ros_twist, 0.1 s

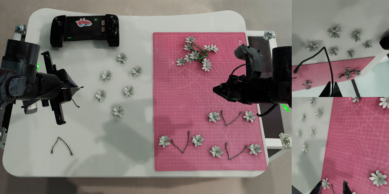R 338 -202 149, 36 58 -73, 13 -81 -57, 22. L 349 156 144, 34 -43 -83, 94 22 27, 3. Camera 0 -4 845, 42 -2 -91, -2 -100 1

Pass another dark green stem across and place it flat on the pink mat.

right_twist: {linear: {x: 0.031, y: 0.157, z: 0.084}, angular: {x: 0.89, y: -0.16, z: 0.20}}
right_gripper: {position: 0.022}
left_twist: {linear: {x: 0.012, y: -0.125, z: 0.079}, angular: {x: -0.86, y: -0.64, z: -0.44}}
left_gripper: {position: 0.000}
